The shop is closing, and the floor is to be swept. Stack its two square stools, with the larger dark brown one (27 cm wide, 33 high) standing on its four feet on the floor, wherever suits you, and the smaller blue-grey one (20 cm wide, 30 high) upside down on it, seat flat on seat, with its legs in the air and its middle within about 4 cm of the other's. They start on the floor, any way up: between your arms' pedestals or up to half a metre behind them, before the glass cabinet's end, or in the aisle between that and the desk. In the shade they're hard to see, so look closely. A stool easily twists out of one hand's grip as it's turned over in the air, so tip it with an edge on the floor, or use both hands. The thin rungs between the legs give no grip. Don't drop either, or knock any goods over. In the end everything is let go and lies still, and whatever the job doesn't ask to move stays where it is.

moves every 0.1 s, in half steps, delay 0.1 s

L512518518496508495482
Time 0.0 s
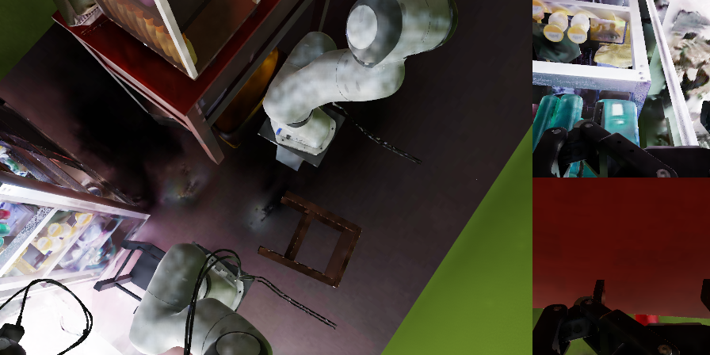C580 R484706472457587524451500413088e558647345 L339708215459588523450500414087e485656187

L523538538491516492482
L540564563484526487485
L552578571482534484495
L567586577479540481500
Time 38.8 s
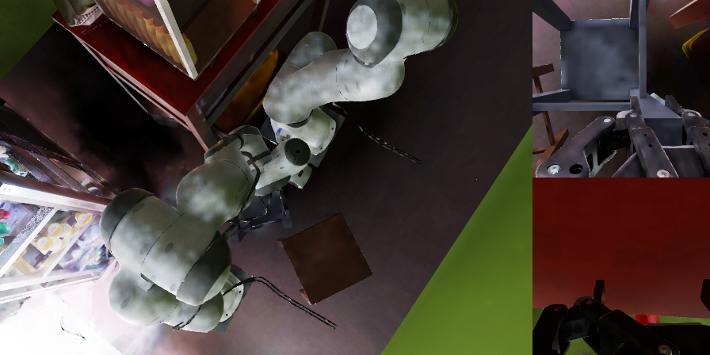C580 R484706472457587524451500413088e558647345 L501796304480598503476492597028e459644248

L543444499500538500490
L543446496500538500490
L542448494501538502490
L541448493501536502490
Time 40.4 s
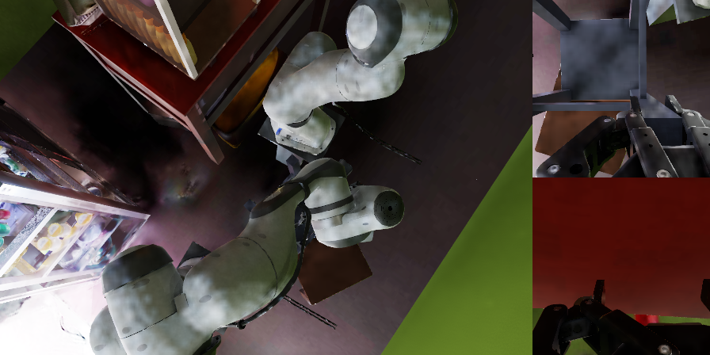C580 R484706472457587524451500413088e558647345 L550759272488598514573499568028e459639223

L572492401498520504490
L570494402500520503490
L567498402501520502490
L566498400500522500490
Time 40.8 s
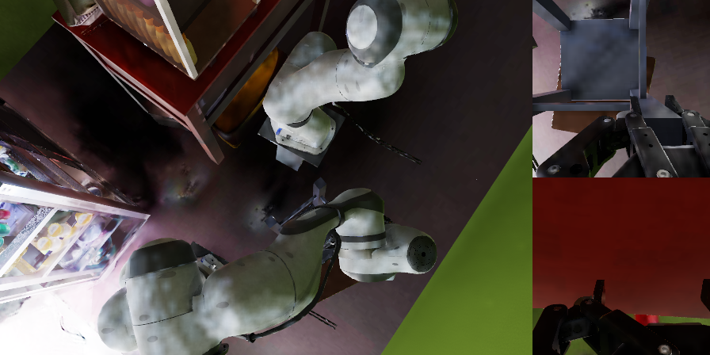C580 R484706472457587524451500413088e558647345 L564759251489598515583500556028e465640225

L561498410500520500490
L553498419498516501490
L542498440498512501490
L533498452500510500490
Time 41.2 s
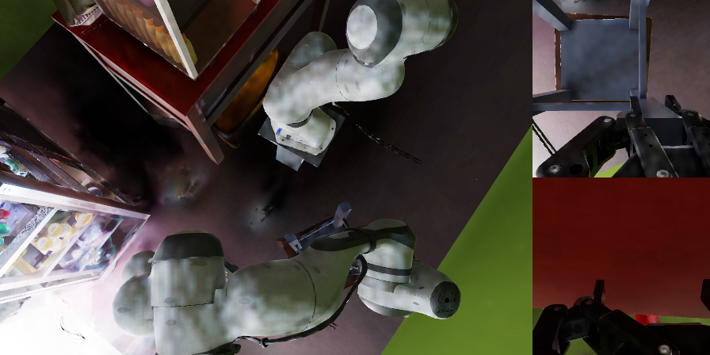C580 R484706472457587524451500413088e558647345 L574759234492599515589500545028e471642228

L515496477
L506494495
L501494504
L501494502
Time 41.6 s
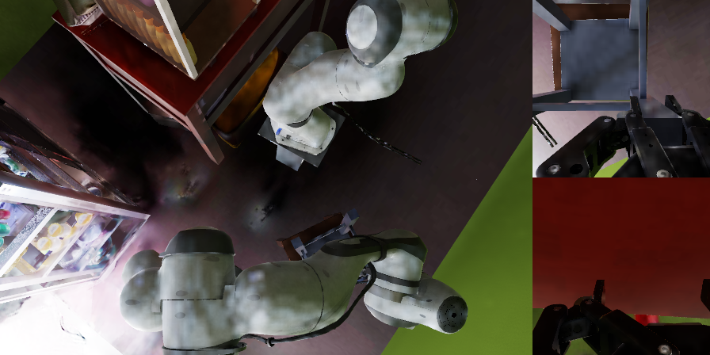C580 R484706472457587524451500413088e558647345 L576760231493598516590500543028e473643229

L503494497
L503494497
L503494497
L502494499
L502494499
L502496499
hold
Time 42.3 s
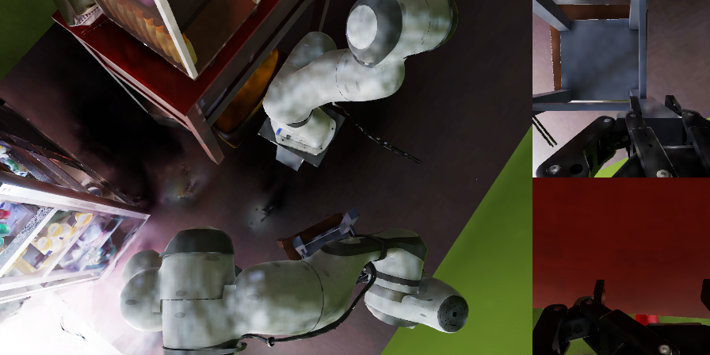C580 R484706472457587524451500413088e558647345 L576759231493598516590500543028e473643229

L502496499
L502496499
L502496499
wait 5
L491520505
L483538511
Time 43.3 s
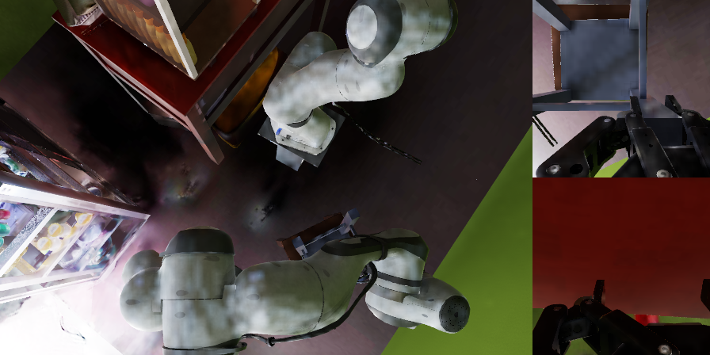C580 R484706472457587524451500413088e558647345 L576759231492598516590500543028e473644229

L484550513
L495546507
L508530488504500499490
L510522474507500502490
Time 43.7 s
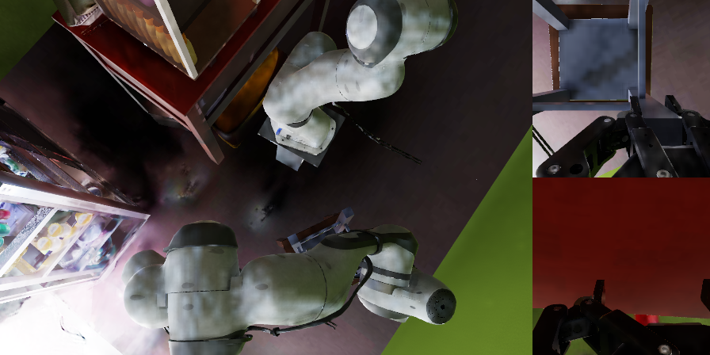C580 R484706472457587524451500413088e558647345 L574767232492598517590500543028e476645232

L514526466507498502490
L515528467505498503490
L513526471505498503490
L513524471508500504490
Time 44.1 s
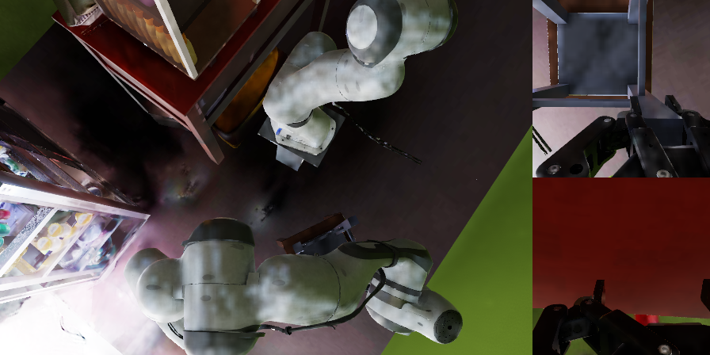C580 R484706472457587524451500413088e558647345 L577771225489597521590500543028e481648233

L507518484
L503510495
L497508503
L497506497
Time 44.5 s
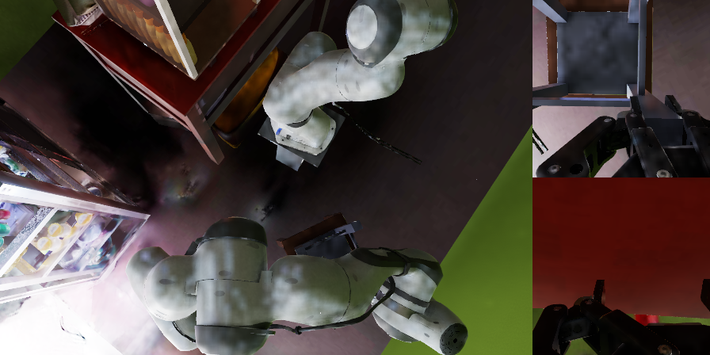C580 R484706472457587524451500413088e558647345 L579772223488596524590500543028e485650233

L497506497
L497506497
L497506497
L497506497
L497506497
L497506497
L499508498
L499508498
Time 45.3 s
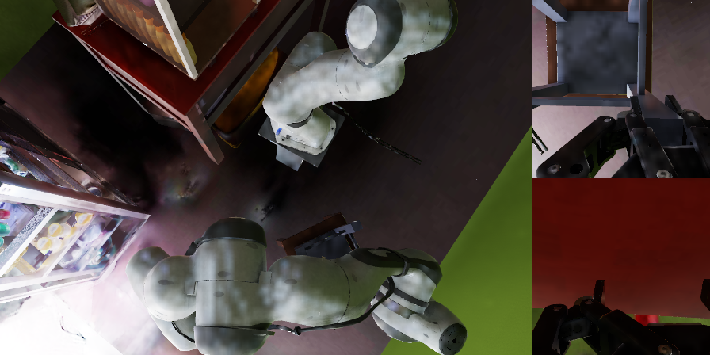C580 R484706472457587524451500413088e558647345 L579772223489596524590500543028e484650233

L499506498
L499506498499498498532
L499506498499498498532
L497506497497500500532
L496502501500500503524
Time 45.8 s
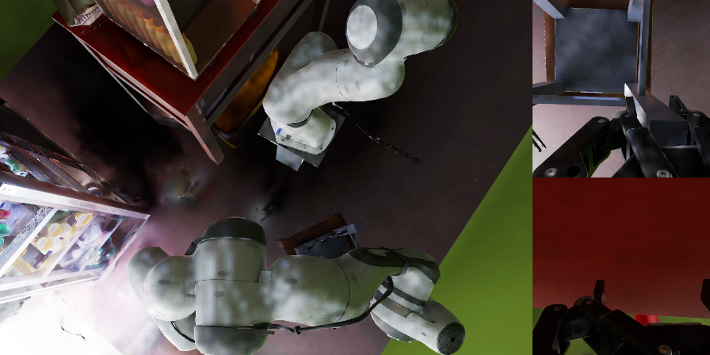C580 R484706472457587524451500413088e558647345 L578773223490597523590499543040e484650233

L500498503501500502515
L503496503501500502506
L504498502
L503498503
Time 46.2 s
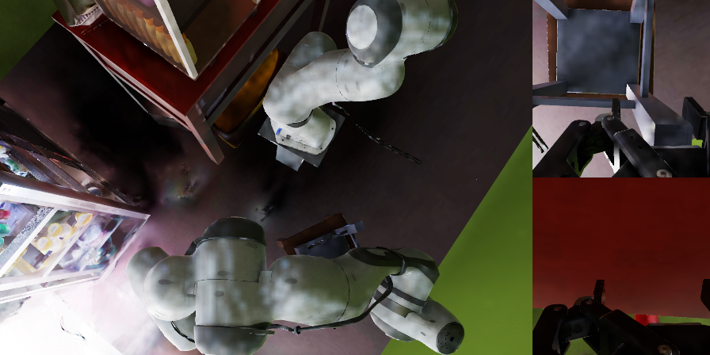C580 R484706472457587524451500413088e558647345 L578773223489597523590500544060e484650233

hold
hold
hold
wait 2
L503478495
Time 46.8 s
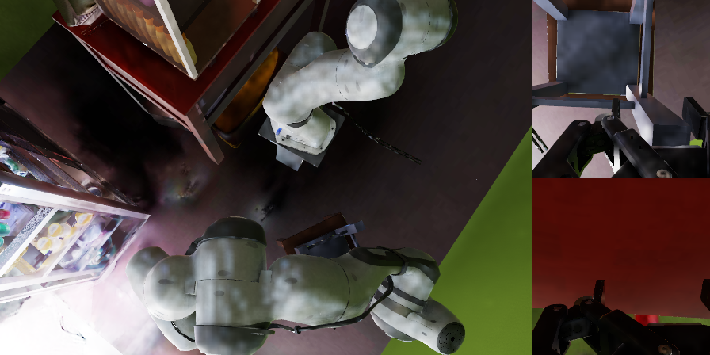C580 R484706472457587524451500413088e558647345 L578773223489597523590500544060e484650233

L507458489
L506428482
L505414481
L505420483
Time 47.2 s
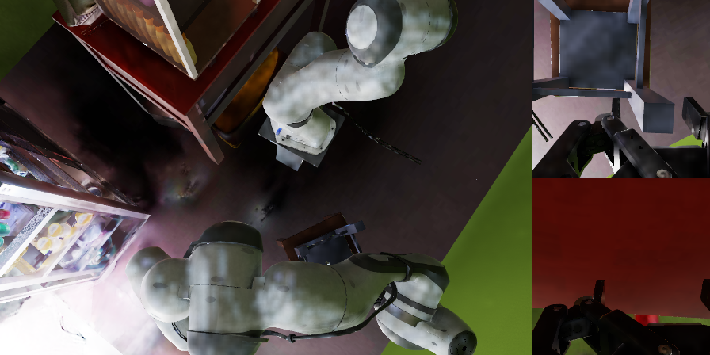C580 R484706472457587524451500413088e558647345 L580761220489597524590500543060e481648231

L504434486
L502470493
L499492498
L497504500
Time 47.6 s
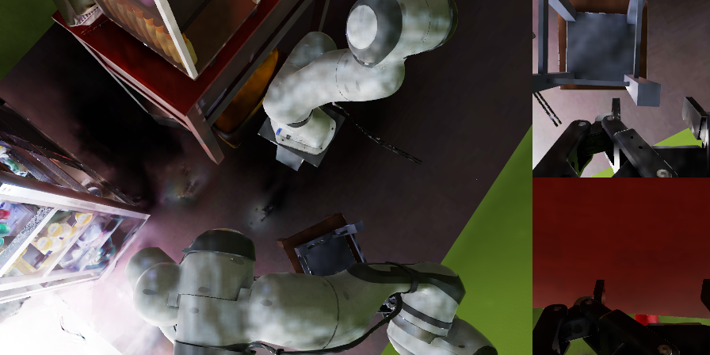C580 R484706472457587524451500413088e558647345 L581752218488596524590500543060e479646228

hold
hold
hold
hold
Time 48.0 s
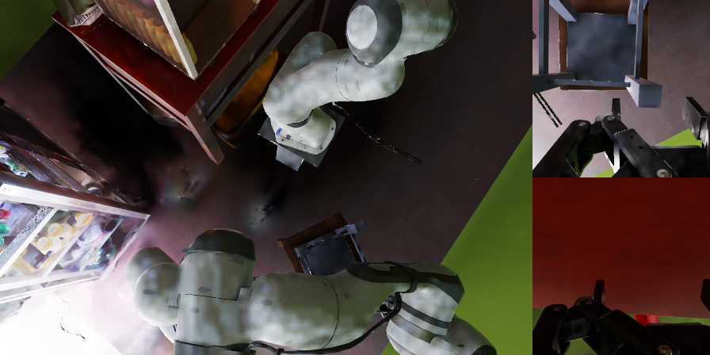C580 R484706472457587524451500413088e558647345 L581753218488596524590500543060e479646228

hold
hold
hold
hold
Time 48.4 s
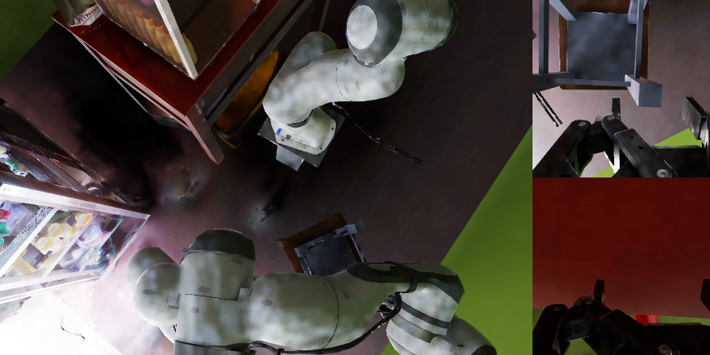C580 R484706472457587524451500413088e558647345 L581753218488597523590500543060e479646228

hold
hold
hold
hold
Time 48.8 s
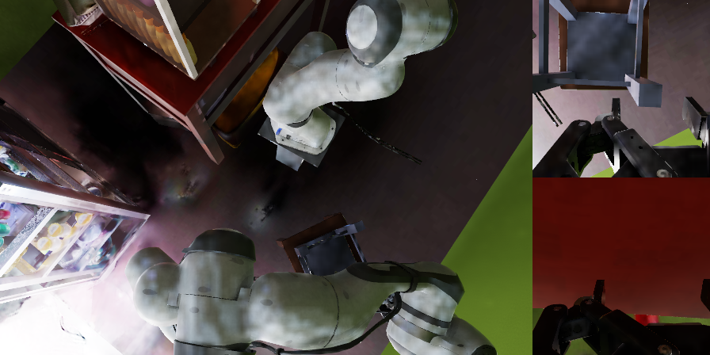C580 R484706472457587524451500413088e558647345 L581753218488597523590500543060e479646228

done
